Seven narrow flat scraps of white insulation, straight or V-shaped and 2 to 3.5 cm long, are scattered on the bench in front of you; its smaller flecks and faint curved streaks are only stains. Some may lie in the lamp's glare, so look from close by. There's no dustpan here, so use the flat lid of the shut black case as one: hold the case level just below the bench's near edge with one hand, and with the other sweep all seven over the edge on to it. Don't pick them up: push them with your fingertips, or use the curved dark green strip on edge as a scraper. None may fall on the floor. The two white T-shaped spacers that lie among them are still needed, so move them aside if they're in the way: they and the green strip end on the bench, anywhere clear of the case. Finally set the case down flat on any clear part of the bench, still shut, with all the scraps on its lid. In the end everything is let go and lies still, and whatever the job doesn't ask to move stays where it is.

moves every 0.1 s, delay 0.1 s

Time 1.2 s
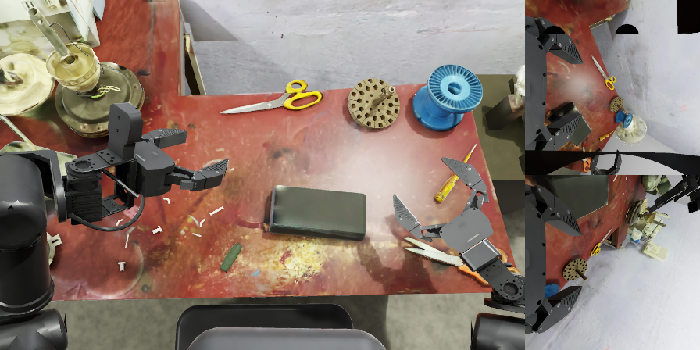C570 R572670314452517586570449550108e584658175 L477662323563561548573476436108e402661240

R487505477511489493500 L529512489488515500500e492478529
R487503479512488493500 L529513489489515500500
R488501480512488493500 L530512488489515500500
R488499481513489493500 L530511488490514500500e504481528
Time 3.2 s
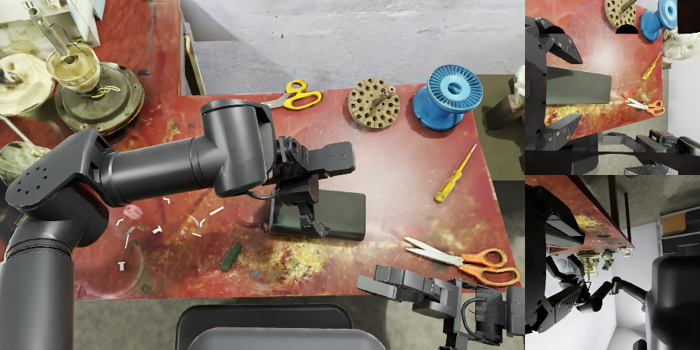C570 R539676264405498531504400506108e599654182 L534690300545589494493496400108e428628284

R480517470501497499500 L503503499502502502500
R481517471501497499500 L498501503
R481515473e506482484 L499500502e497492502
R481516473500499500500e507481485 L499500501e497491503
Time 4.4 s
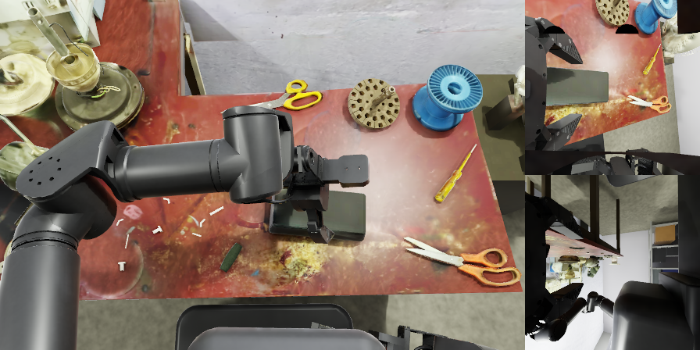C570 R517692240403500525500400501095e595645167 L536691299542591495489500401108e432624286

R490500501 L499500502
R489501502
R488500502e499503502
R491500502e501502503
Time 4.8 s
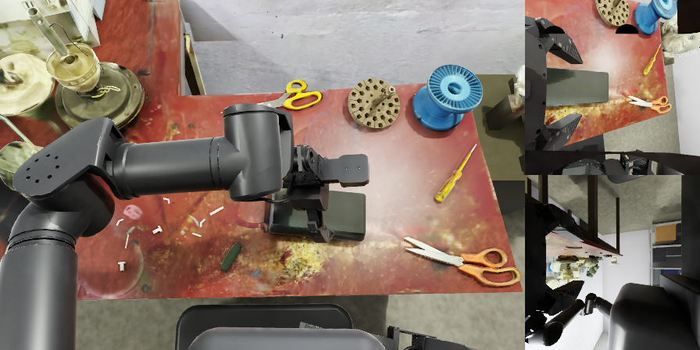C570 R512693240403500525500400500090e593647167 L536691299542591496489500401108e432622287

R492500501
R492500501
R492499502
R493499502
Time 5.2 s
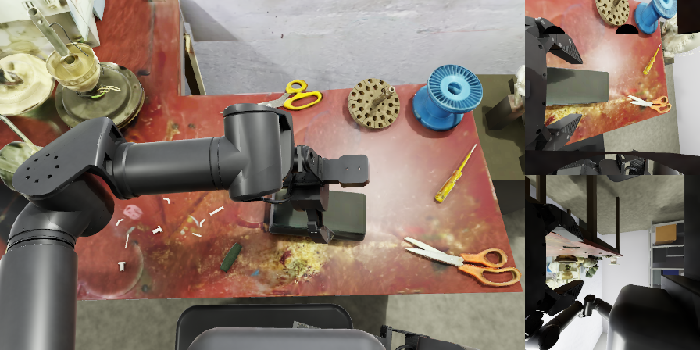C570 R509693240403500525500400500090e593647167 L536691299542591495489500401108e432622287

R496499501
R498499500
hold
hold
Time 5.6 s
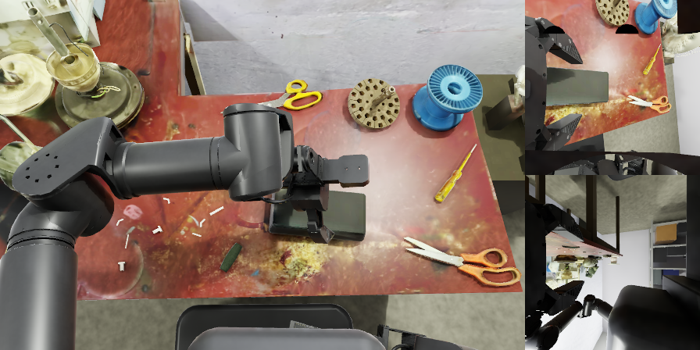C570 R508693240403500525500400500090e592648168 L536691299542591495489500401108e432622287

R499503500 L498511502
R499507500500499499500 L497523504
R500505501 L496528503
L497526500498500500500
L498522499
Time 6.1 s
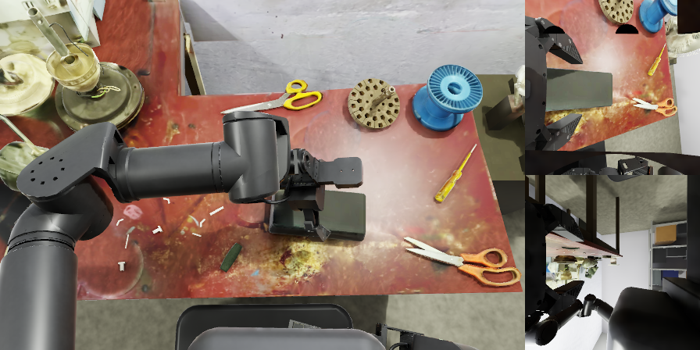C570 R508694241403500525500400500090e592649168 L535700301543590496489500401108e431625286

L498521498
L500520498
L500519498
L500512497
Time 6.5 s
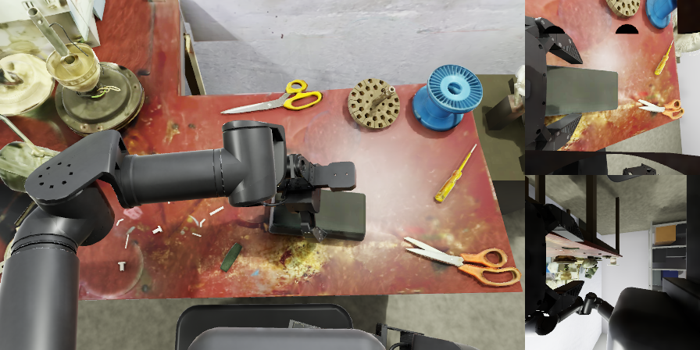C570 R508694241403500525499400500090e592649168 L535707301543590495489500401108e431628285

L500505498
L501501499500500500480
L501501499500500500480
L500501499500500500484
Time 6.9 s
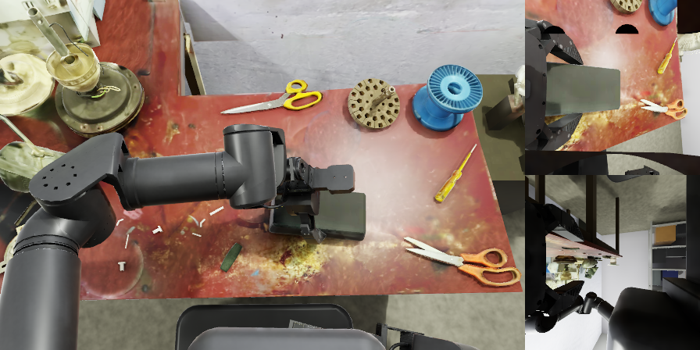C570 R508695241403501524499400500090e592649168 L535708301542590495489499401105e431628285

L500501499500500500484
L500501499500500500484
L500487499
L499473499
L492471491e486497499
L485474486502499498490e477502495
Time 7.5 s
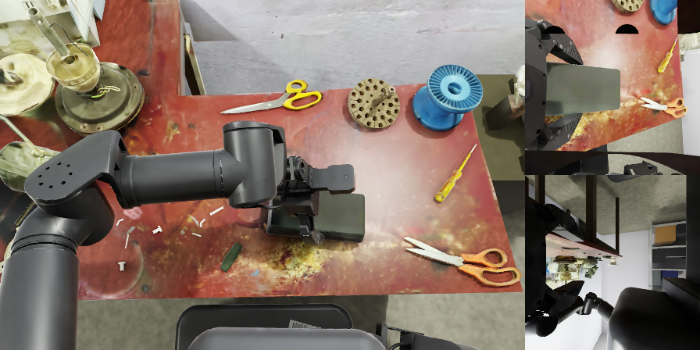C570 R508695241403501524499400500090e592649168 L532702299541591495490499401106e428628284

L478488476
L478493474500499498490
L477495475
L478495474
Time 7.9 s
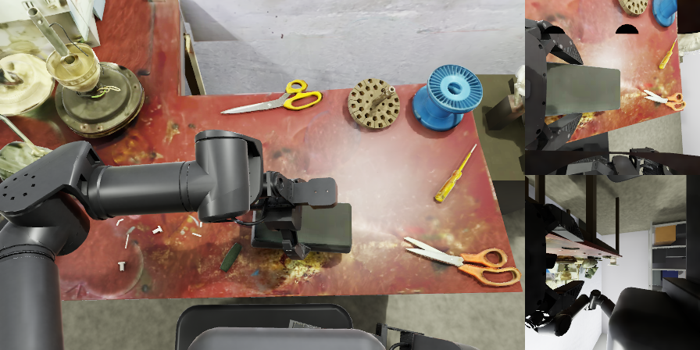C570 R508695241403501524499400500090e592649168 L521701290542591496493499400106e418630280

L478495475500499499490
L477495475
L477495475500499499490
L477495475
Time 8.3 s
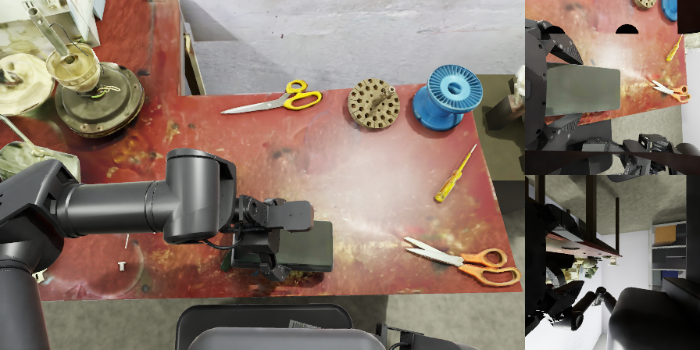C570 R508695241403501524499400500090e592649168 L510701279541591497495499400106e407632274

L477496475500499498490e471492486
L477496475e471489485
L475497476501499500490
L476497475
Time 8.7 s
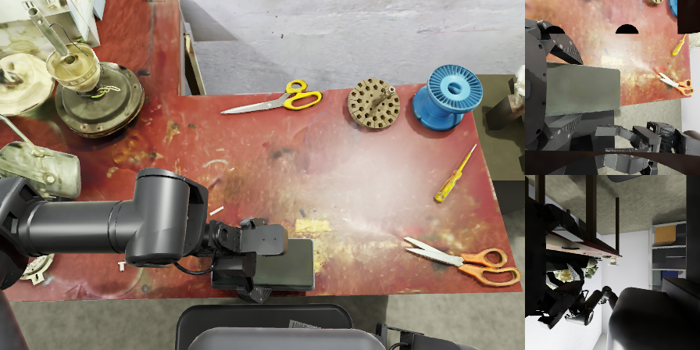C570 R508695241403501524499400500090e592649168 L500701270542591499497500400106e395631267

L476497474500500499490
L477497475500499499490
L479498475
L482497477499500499490
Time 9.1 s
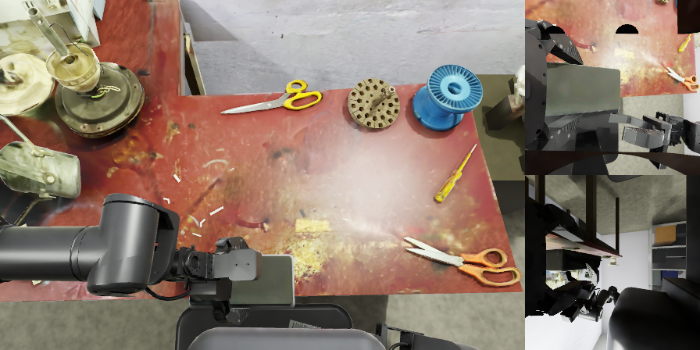C570 R508695241403501524499400500090e592649168 L489701260542591499499500400106e386628258

L486497483
L493498490
L495498491500500499490
L494498491
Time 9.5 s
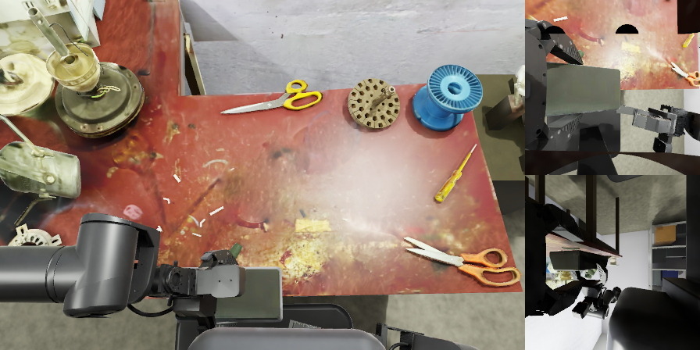C570 R508695241403501524499400500090e592649168 L484700256542591500500500400106e380626252

L494498490
L496497491
L497498492500500499490
L497498493
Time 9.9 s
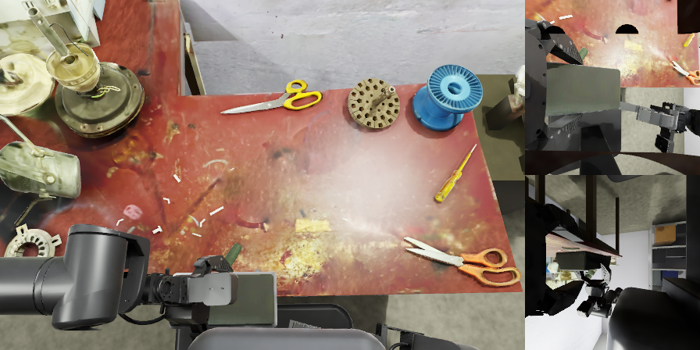C570 R508695241403501524499400500090e592649168 L482701253542591500500500400106e377624249

L497498493e494492494
L497498493
L498497496
L501497498
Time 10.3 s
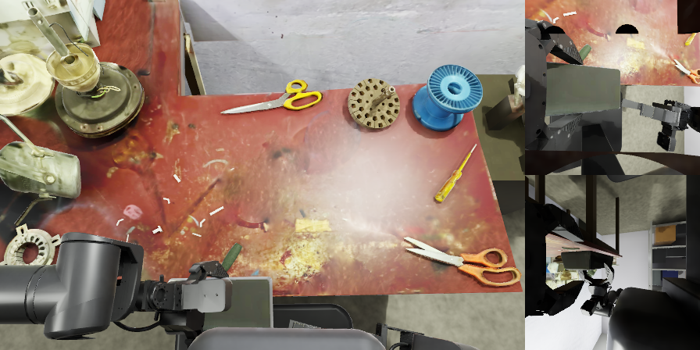C570 R508695241403501524499400500090e592649168 L479701251542591500500499400106e375622246

L502497500
L502497500
L502497500
L502497499
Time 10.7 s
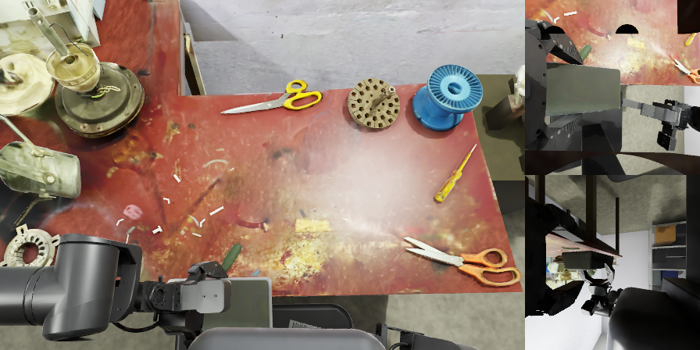C570 R508695241403501524499400500090e592649168 L480701251542591500500500400105e375622246

L502498500
hold
hold
hold
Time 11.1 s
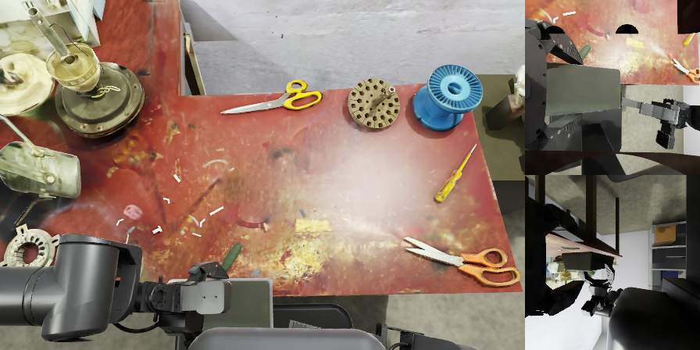C570 R508695241403501524499400500090e591649169 L480700250542591500500500400105e375621246

R488500503500500501486
R476500506500500501487
R470498507500500501489
R470498507500500501495
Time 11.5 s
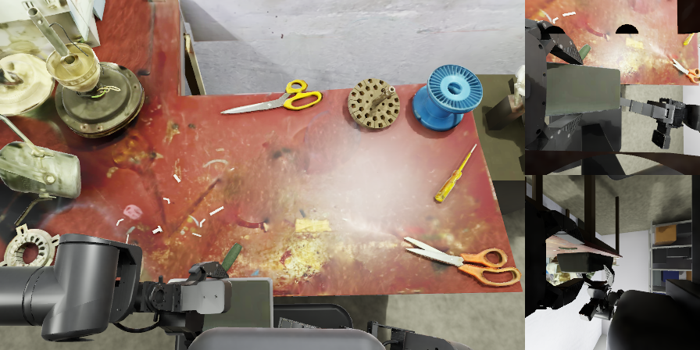C570 R502695242403501524499400500079e589651169 L480700250543590500500500400105e375621246

R470497508
R470497508e492509507
R482497505e500504505
R494498500
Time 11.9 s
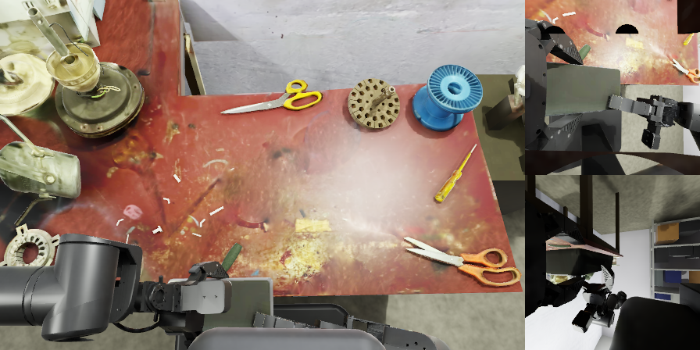C570 R491695245403500525500400500077e584656171 L480700250543590500500500400105e375621246

R500500500500501500464
R500500500500501500464
R499500500500500500472
R499501500500500500485
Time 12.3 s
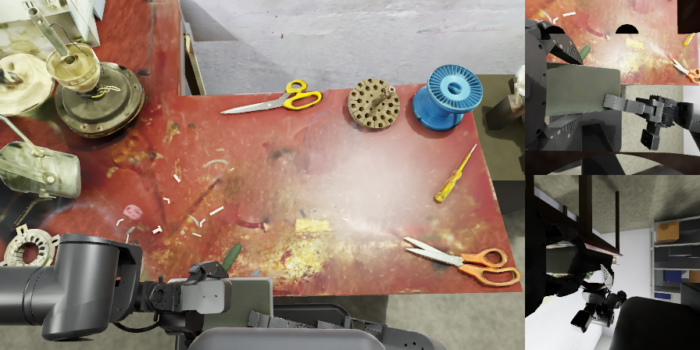C570 R490694245403500525500400500057e584656171 L480700251542591500500500400105e375621246

R500501500500500500485
R500500500500500500485
L500500499500499500514
hold
hold
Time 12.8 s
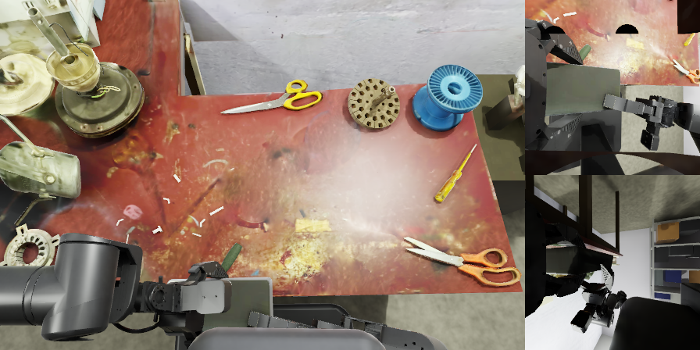C570 R490696245403501525499400500057e584656171 L480700251543590500501500400106e375621246

R499492501 L497502499
R499494501 L498502498
R499496500 L498502499
R499497500 L499486499
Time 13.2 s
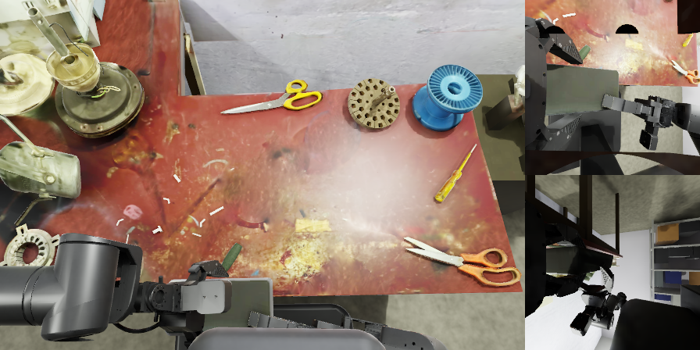C570 R490695245403501525499400500057e584656171 L480700251543590500501500400107e375621246

L500470499
L503462504
L502477507
Re507498502 L490486515501496502495
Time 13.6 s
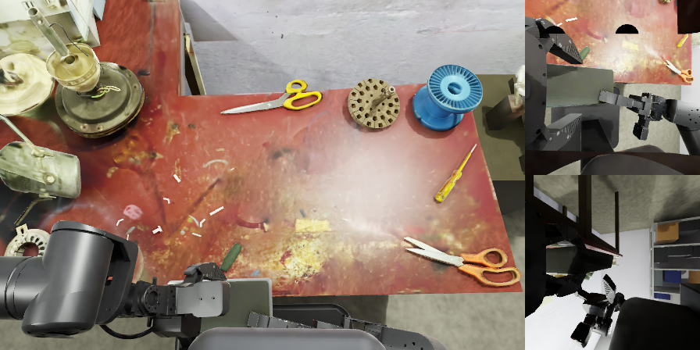C570 R490695245403500524500400500057e584656171 L480690249543590499501498400108e375617248

Re508498503 L477487515498491504495
R496502484 L472491523499489505495
R492501472 L471497522497489506500
R487502465 L470500521496488506500
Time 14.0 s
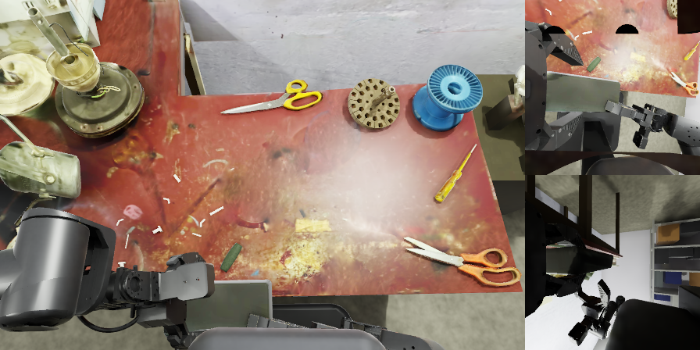C570 R489695242403501525499400499057e585654170 L472686254537593500512495401103e372612243

R485504467 L470500521497488505500
R482513479e500497497 L470502520497489505500
R479521489e497508507 L470504519497489506500
R478527496 L470507519497489506500
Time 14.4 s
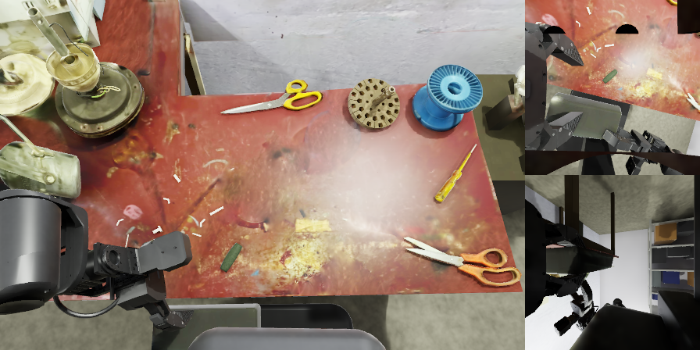C570 R483700231403500525500400500057e584651166 L459687261530595500528491405102e369609238

R478526499 L471509519497489505500
R478525501 L472512517496489505500
R478526500 L472516514496489505500
R478526500e493516520 L473519513496490505500
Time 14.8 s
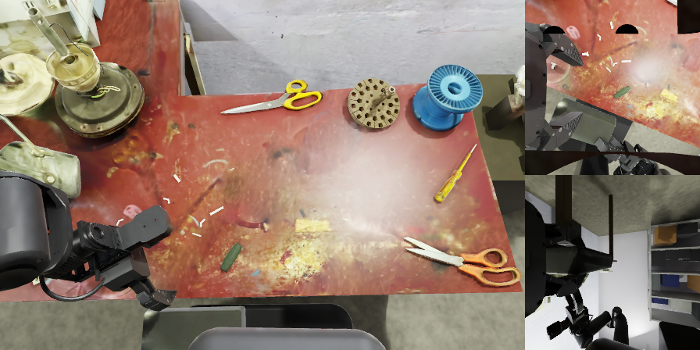C570 R474711231403501525500400500057e578657170 L448691269523597499543489410102e369608236

R478526500e495516522 L474520512496490505500
R478528498 L475521512496491505500
R478529498 L476521511496491505500
R480524505 L476521511496491504500
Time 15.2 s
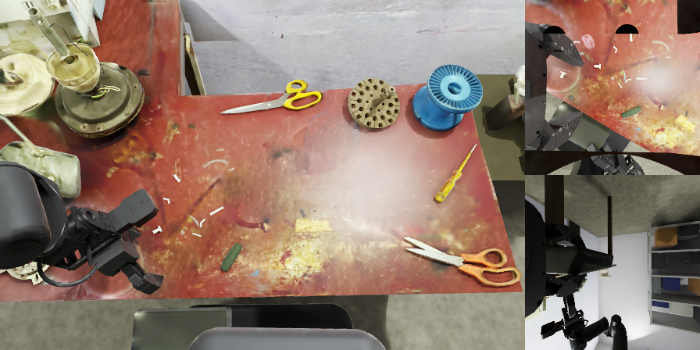C570 R464723230403500525500400501057e572664179 L436700275515599497557489419102e369610236

R483522510e491514527 L476521511496491504500
R491513508e502509522 L486513506497494503500
R498507509 L488511505497495502500
R502504512 L486512506498495502500
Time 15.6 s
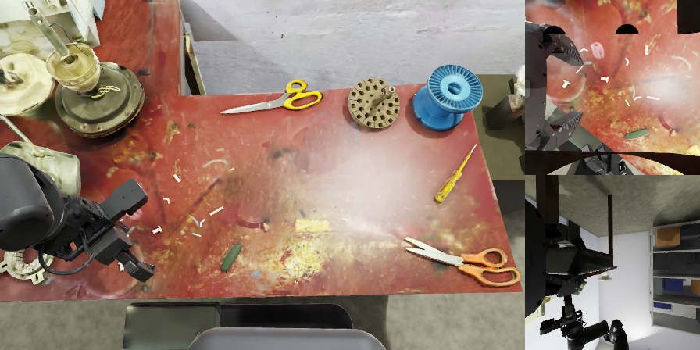C570 R459729234403500525501400501057e568668186 L429706279511599494565488425102e370611237

R502502515 L485513506498495503500
R502502512e509503513 L491509504498497502500
R502501509e511502512 L495509502
R502501506 L497510500
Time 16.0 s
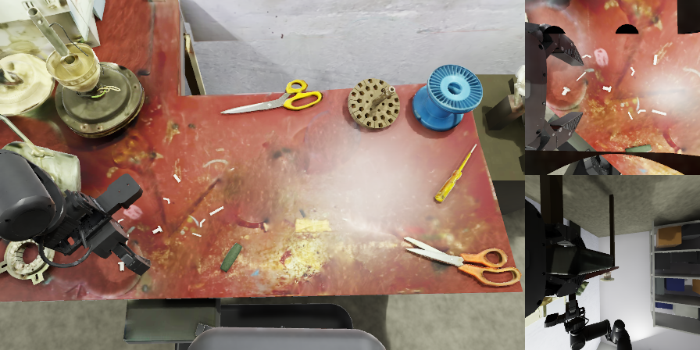C570 R459728239403499525501400501057e569669189 L425709281509599493568489428102e370612238

R502500506 L499510499499499500500
R502499507 L499509499
R502500507 L499508500
R503501505e510501508 L499505499
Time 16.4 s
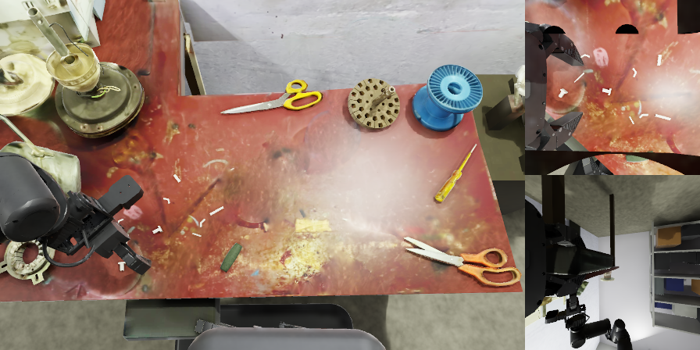C570 R459728241403500524501400501057e571670192 L425713281509599493569489429102e370613239

R503501503e511500508 L500504500
R503502502 L499504500
R502502503 L500505499
R503502503 L500505499
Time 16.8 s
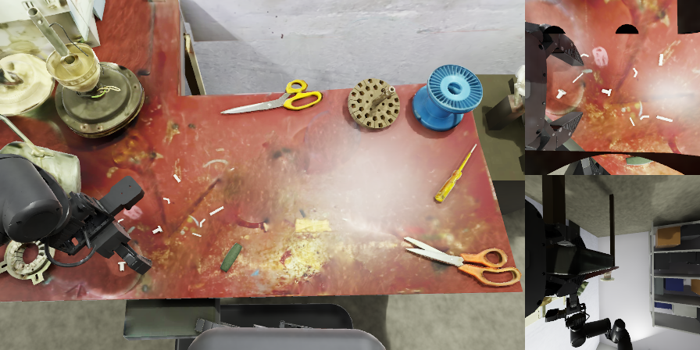C570 R459727241403500524501400501057e573670194 L425714281509599492569489429102e371614239

R503502503 L499503499e500496503
R502502503 L499503500e500496502
R501501502 L499502500
R501501502 L499502500
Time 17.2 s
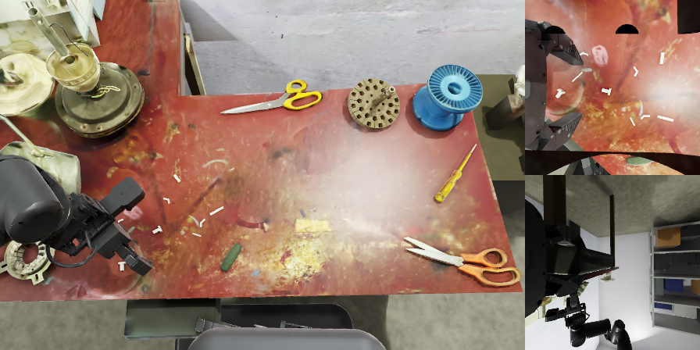C570 R459728241403500524500400501057e573670194 L425715281509599492569488428105e371613239

R501501502 L499502500
R501501502 L499502500
L499502500
L499502500
L499502500
L499502500
L499502500
L499502500
L499502500
L499500500
L499499500
L503500495
L508500490
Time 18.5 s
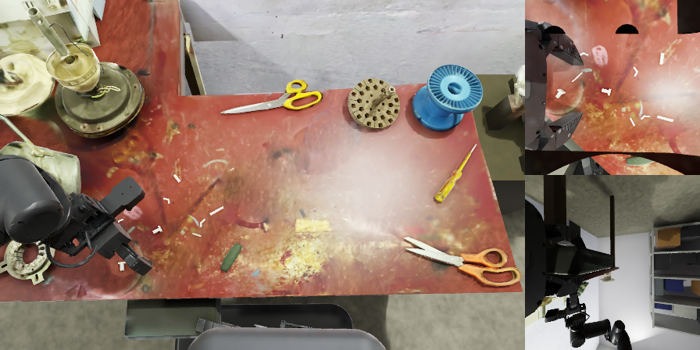C570 R460728241403500524500400501057e573670194 L425714280509599493569489429103e371613239

L515500483
L519501478500501500500
L520501475500503500500
L521501472499504500500
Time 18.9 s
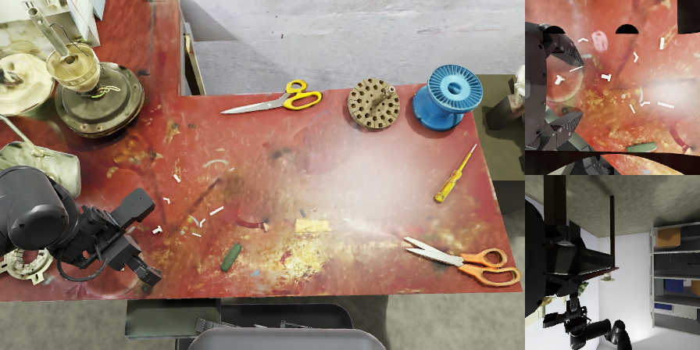C570 R460728241403500524500400501057e573670194 L431714274508599493569489428102e371614239

L521501472499505500500
L522501471499505500500
L520501471499504500500
L519501473499504499500
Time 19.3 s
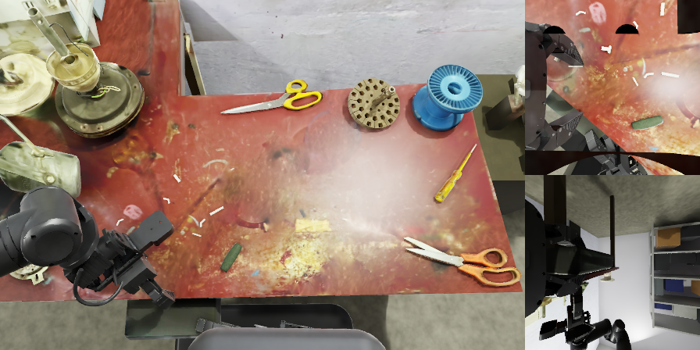C570 R460728241403500524500400501057e573670194 L439714263507599492564490424102e371616240

L516501476499504499500
L515501477499503500500
L513501479499502500500
L511500481499503499500
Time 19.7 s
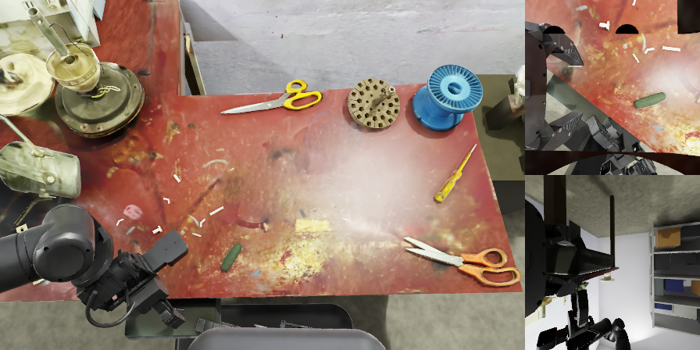C570 R460728241403500524500400501057e573670194 L446715255507599493561490421103e372618241

L510500481
L510501482499502500500
L509501483499502500500
L510501482499503500500
